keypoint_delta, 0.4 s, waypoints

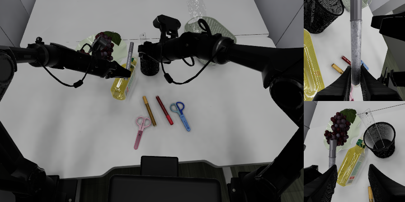R -5 506 504, -51 67 54, 85 46 24, 50. L -82 549 457, 85 51 13, 51 -73 -46, 14. Camera 697, 1 84 54, 100 -1 0

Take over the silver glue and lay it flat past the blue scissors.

R495482487495504484484506480 L509513498500492508517473495
